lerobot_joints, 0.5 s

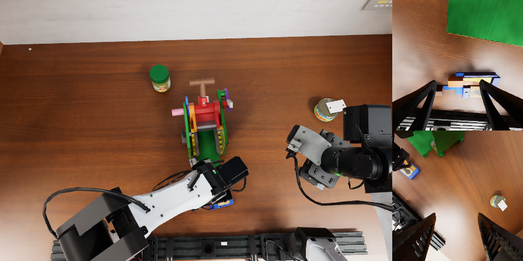R joints -3 62 66 -77 -7 -59, 210 -238 212, 31 11 -94, 81 -56 20, 73. L joints -60 100 56 -45 1 -73, 147 -3 23, -1 -3 -100, 25 -97 3, 73. Camera 67 31 785, 36 0 -93, -2 -100 -1
{"right_j1.pos": -3.0, "right_j2.pos": 61.7, "right_j3.pos": 65.6, "right_j4.pos": -76.5, "right_j5.pos": -7.3, "right_j6.pos": -59.3, "right_grip.pos": 75, "left_j1.pos": -59.6, "left_j2.pos": 100.2, "left_j3.pos": 56.3, "left_j4.pos": -44.8, "left_j5.pos": 0.5, "left_j6.pos": -73.2, "left_grip.pos": 75}

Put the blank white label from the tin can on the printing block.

{"right_j1.pos": -16.5, "right_j2.pos": 75.0, "right_j3.pos": 66.9, "right_j4.pos": -68.2, "right_j5.pos": -10.9, "right_j6.pos": -61.9, "right_grip.pos": 76, "left_j1.pos": -59.6, "left_j2.pos": 95.1, "left_j3.pos": 57.5, "left_j4.pos": -44.6, "left_j5.pos": 0.6, "left_j6.pos": -73.5, "left_grip.pos": 75}
